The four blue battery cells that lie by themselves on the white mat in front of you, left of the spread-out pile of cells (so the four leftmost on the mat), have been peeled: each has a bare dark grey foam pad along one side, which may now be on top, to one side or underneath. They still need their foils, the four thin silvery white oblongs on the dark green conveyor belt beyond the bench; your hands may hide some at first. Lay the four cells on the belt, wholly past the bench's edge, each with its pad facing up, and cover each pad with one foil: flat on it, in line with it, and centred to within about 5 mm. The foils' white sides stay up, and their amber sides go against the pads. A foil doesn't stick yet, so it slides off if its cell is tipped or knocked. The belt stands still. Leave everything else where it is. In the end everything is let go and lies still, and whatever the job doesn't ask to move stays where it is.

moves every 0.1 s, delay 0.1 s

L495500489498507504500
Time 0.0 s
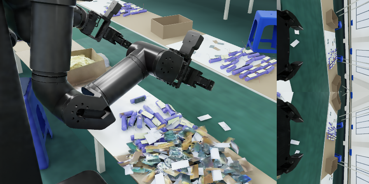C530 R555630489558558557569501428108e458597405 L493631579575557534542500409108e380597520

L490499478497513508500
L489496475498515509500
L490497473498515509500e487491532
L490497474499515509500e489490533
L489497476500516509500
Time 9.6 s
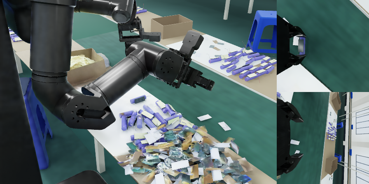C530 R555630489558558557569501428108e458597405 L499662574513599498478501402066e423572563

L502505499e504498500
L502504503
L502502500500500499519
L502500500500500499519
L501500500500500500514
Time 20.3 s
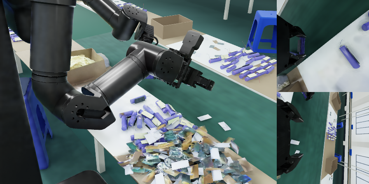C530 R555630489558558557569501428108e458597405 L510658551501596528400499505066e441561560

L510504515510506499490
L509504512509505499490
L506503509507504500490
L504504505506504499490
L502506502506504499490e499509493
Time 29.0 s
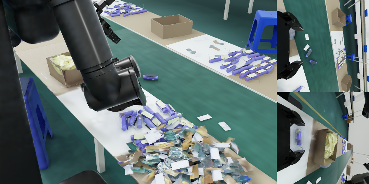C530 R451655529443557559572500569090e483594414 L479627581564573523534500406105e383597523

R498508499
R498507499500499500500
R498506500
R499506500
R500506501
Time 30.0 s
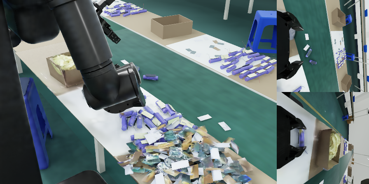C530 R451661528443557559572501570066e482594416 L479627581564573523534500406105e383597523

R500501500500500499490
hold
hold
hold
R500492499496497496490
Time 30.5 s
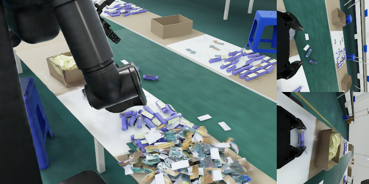C530 R451661528443558559572500570066e483594416 L479627581564573523534500406105e383597523

R500484499492494492490
R502482500493494491490
R504486500495494492490
R508493495493492490490
R512495492491491487490
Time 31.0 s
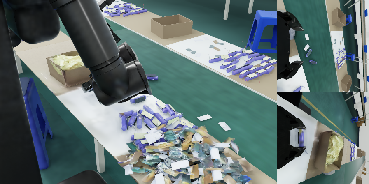C530 R452656526447572544565501576066e488592419 L479627581564573523534500406105e383597523

R513496493491492486490
R512497494492492487490
R512498493493491488490
R513498493494492488490
R512498493494492487490
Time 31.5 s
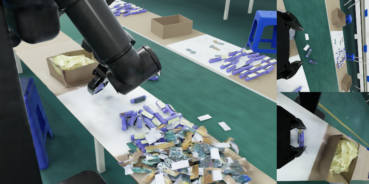C530 R459656521461589524554501584066e496588427 L479627581564573523534500406105e383597523

R511499493494492487490
R511499493494492487490
R512499492494492487490
R512499493495492487490
R512499493495492487490
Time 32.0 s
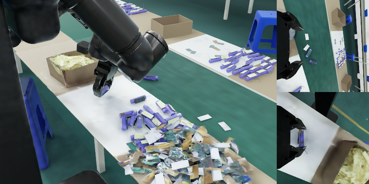C530 R466656516481598508542501591066e502583436 L479627581564573523534500406105e383597523

R513500492495491486490
R514500491496491485490
R514502491496491484490
R512503492496491485490
R507502496497494491490
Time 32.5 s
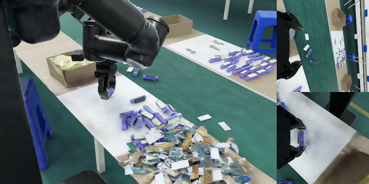C530 R472657511506600499528500596066e505577444 L479627581564573523534500406105e383597523

R505504498498496492490
R505506499498496491490
R502505498498496494490
R502504500499497495490
R502505500499497494490
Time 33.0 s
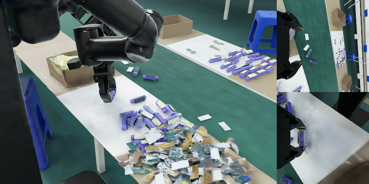C530 R474659510520598495521500598066e503576450 L479627581564573523534500406105e383597523

R500506500499497494490e491506502
R500506500500498497490e492508497
R497508498
R499505499500500500519
R500503499499500500519
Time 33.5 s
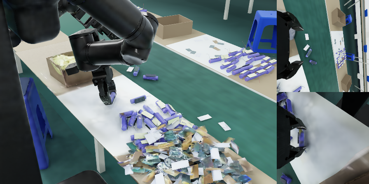C530 R475662510526597496518499598067e500578451 L479627581564573523534500406105e383597523

R499501500499500500514
Re498504496
Re498504495
R499502498
hold
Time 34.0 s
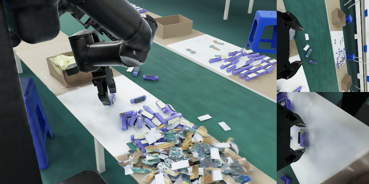C530 R475662510526596495518500598083e500579451 L479627581564573523534500406105e383597523

hold
hold
hold
hold
hold
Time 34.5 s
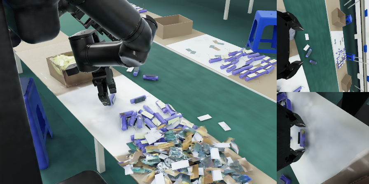C530 R475662510526596495518500598083e500579450 L479627581564573523534500406105e383597523

R500500500502500508500
R500500500503500516500
R502499499503501519500
R500498501504501519500
R500497501504502519500
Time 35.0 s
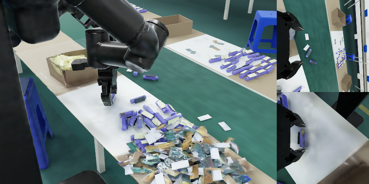C530 R474663510504600499517500598083e505579440 L479627581564573523534500406105e383597523

R501497500504502519500
R501498501504501519500
R502499500503501518500
R503499501503502518500
R503499501503502518500
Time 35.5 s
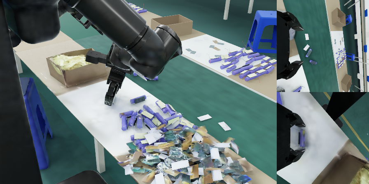C530 R473661510469595506518500598083e509578429 L479627581564573523534500406105e383597523

R503499500503501518500
R503500500504501518500
R503500500504502518500
R503500500503502518500
R502500501503501518500
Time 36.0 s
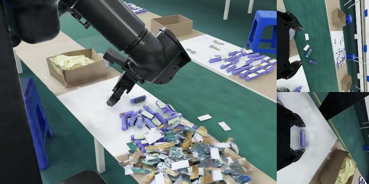C530 R473660510439578512519500598083e509579426 L479627581564573523534500406105e383597523

R501500501503501518500
R501503501501501510500
R500505501
R498501502501500501471
R499500501501500500471
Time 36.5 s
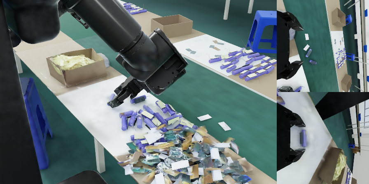C530 R474661510425565515520500598079e505581431 L479627581564573523534500406105e383597523

R499500501500500500480
R499500501500500500490
R499500501500500500490
R499500501500500500490
R499487501499500498490
R500473500499501495490
R509471500500501492490
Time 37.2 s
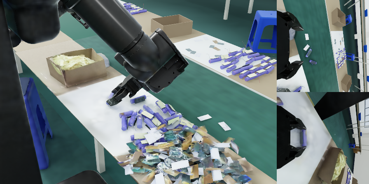C530 R473658510426566515521501598065e507580429 L479627581564573523534500406105e383597523

R518476500499501490490
R528487499498502488490
R536495499498502486490
R533499498498502488490
R531499499498502488490
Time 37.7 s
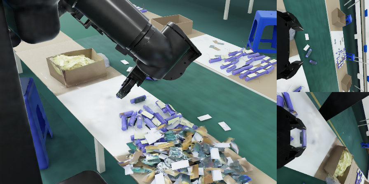C530 R485652509442580514524501597065e514574422 L479627581564573523534500406105e383597523

R535500498497503486490
R531499498497502488490
R531498498497502488490
R535499498497502487490
R531499498497502489490
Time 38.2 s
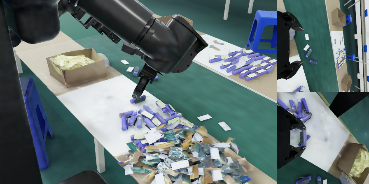C530 R501653507462592511529500596065e518570421 L479627581564573523534500406105e383597523

R532500498497502488490
R535500497496502486490
R531499498496502488490
R530498499497502489490
R535499499496503487490
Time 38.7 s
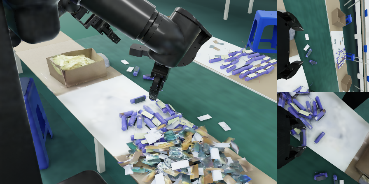C530 R518653506484598506533500595066e520566423 L479627581564573523534500406105e383597523

R532499498496503489490
R531500498496502488490
R536501497495502487490e499500509
R530499499496502489490
R530499499496503489490
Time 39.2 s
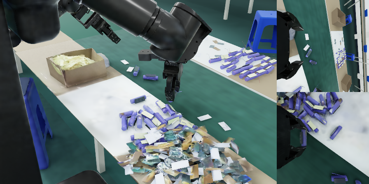C530 R535654504506600498537500593066e521565427 L479627581564573523534500406105e383597523

R533500498495503487490
R531499499496502489490
R525504498496502490490
R521506498496502490490
R515507500496502492490
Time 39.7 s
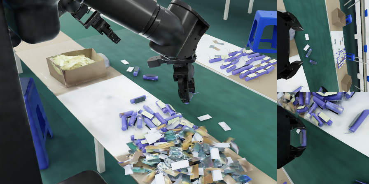C530 R549655502525596489541500591066e520565432 L479627581564573523534500406105e383597523

R511504501497501495490
R505505501498501496490
R503507501499501496490
R500508501499500497490
R499508499499500498490
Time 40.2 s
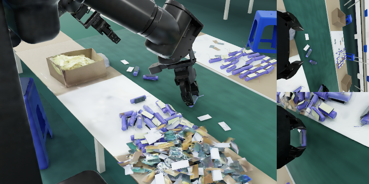C530 R553659502534593484543500590066e518567438 L479627581564573523534500406105e383597523

R500507500499500498490
R500505500
R500504500
R500505500
R499504500500500500519
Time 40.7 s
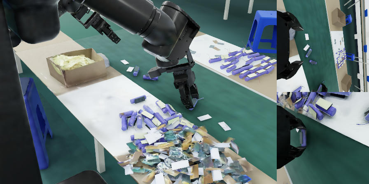C530 R553662502536592483543500590066e516568440 L479627581564573523534500406105e383597523

R499503500500500500519
R499501500500500500514
R499501500
hold
hold
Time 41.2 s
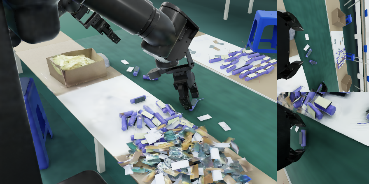C530 R553662502536592483543500590083e516568439 L479627581564573523534500406105e383597523

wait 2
R500488500501502502500
R499476501502503505500
R494477503505505508500
R485485505507507511500
R476493504508508513500
R473498504509509514500
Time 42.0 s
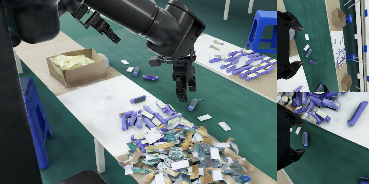C530 R547655503521597488550500587083e519566434 L479627581564573523534500406105e383597523

R472500503509509514500
R472500503509508513500
R472500503510508512500
R471500503510509513500
R471500503510509513500
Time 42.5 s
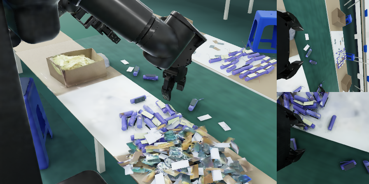C530 R532655506496600504563500578083e517570426 L479627581564573523534500406105e383597523

R472500504511508512500
R472501503511508512500
R471501502511508512500
R471500502511508511500
R471500502511509511500
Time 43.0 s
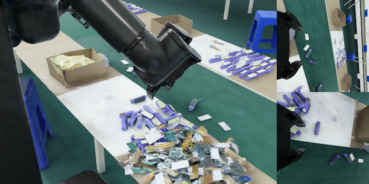C530 R517655509477594526574499568083e512576416 L479627581564573523534500406105e383597523

R473500502511508510500
R478500501510506508500
R483500500508505506500
R491501499504503504500
R492500500503502503500
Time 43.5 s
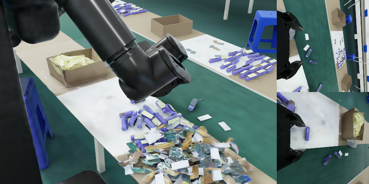C530 R506655510468584544581500559083e504581407 L479627581564573523534500406105e383597523

R493499501504503503500
R491500500504503503500
R493500500503502502500
R493499501503502502500
R494499501504502502500
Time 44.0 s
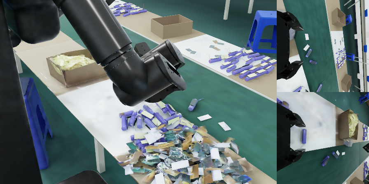C530 R502655511467580551584500555083e501583404 L479627581564573523534500406105e383597523

R493500500504502503500
R496500499
hold
hold
hold
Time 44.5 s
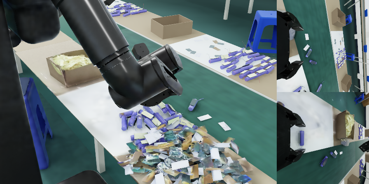C530 R500655511466576555585500553083e499584402 L479627581564573523534500406105e383597523

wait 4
R500506500
R501510500
R500512499
R499510500
R499509500
R499507500
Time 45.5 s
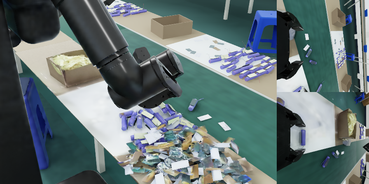C530 R500659511466576555585500553083e499584403 L479627581564573523534500406105e383597523

R499507500
R499507500
R499505500499500500471
R499503501499500500471
R499501501500500500480
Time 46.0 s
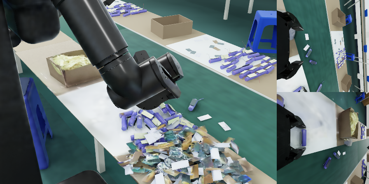C530 R500662511466576555585500553070e498585404 L479627581564573523534500406105e383597523

R499501500500500500490
R499501500500500500490
R499501500500500500490
R499490499498498499490
R499478499496497497490
R504476502496496496490
R507481504496496496490
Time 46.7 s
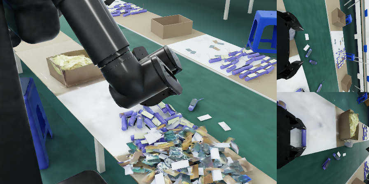C530 R499657510466579550584501555066e500583404 L479627581564573523534500406105e383597523

R514490503492494493490
R519494504489491490490
R521496507490490489490
R520497506490491490490
R520499504490492490490
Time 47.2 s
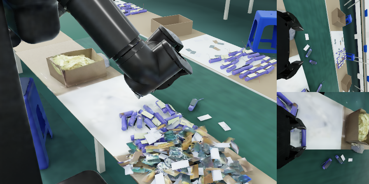C530 R507655510472591531575501566066e508579413 L479627581564573523534500406105e383597523

R520498506491491489490
R520499505491491489490
R519498505491491489490
R519499504491492489490
R520499504492492488490
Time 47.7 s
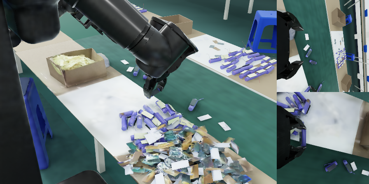C530 R516655511487599510564501577066e514574426 L479627581564573523534500406105e383597523

R520499504492491488490
R520499504492491488490
R519498504493491488490
R519499504493491488490
R519499504494491487490
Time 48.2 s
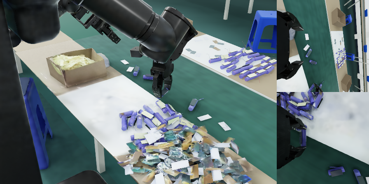C530 R526656512507600495552501585066e516570436 L479627581564573523534500406105e383597523

R519499504494492487490
R519499503494492487490
R519499504494491487490
R519499503495491487490
R519499503495491486490
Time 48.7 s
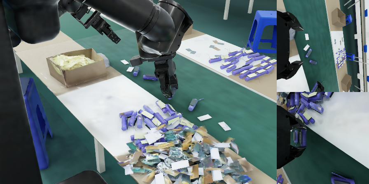C530 R535656513532594487538500592066e515567444 L479627581564573523534500406105e383597523

R519500503495491485490
R519500504495491485490
R512499503497494491490
R509503502498495493490
R510505503499494491490
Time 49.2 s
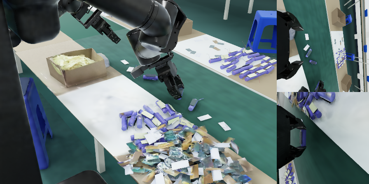C530 R543657514553583486525500597066e513567449 L479627581564573523534500406105e383597523

R505505502499496493490e492509501
R501507500499498496490e491510500
R499508500499498498490
R499508501499498497490
R499506501500498497490
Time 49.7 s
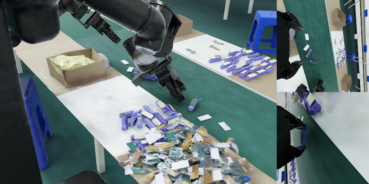C530 R546660514562577488519500598066e509570451 L479627581564573523534500406105e383597523

R498507500
R500507500
R500504501500500500519
R499501501500500500519
R499501501500500501514
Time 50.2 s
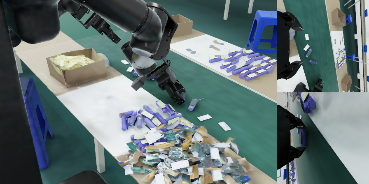C530 R546662514564576489518500598074e507572452 L479627581564573523534500406105e383597523

hold
hold
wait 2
R499491500501506504500
R499482499502511508500
R506481497503513508500
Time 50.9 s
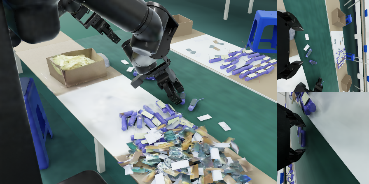C530 R544661514559579485523501597083e508571451 L479627581564573523534500406105e383597523

R509487492503514508500
R510495485504515510500
R513498481506516510500
R514500478506516509493
R511502479505515509493
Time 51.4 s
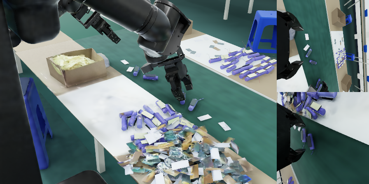C530 R549657507540589479548500588082e513568446 L479627581564573523534500406105e383597523

R510503481506515509492
R511502481507515509500
R511502479507515508495
R511502479507515507500
R510503480507515507500
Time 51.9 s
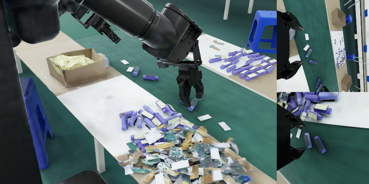C530 R553658498519596482570500572073e516569436 L479627581564573523534500406105e383597523

R511502480508515507500
R510502481508513506495
R509502483506511505495
R506502487505509504500
R504500493503506502500
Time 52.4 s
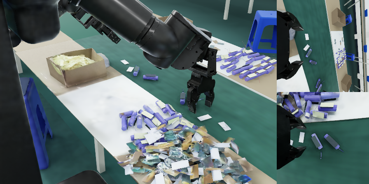C530 R558660489505600492584500554067e518569427 L479627581564573523534500406105e383597523

R503500493502505501500
R503501494503504502500
R504501492503505502500
R505501492503505501500
R504501492503505501500
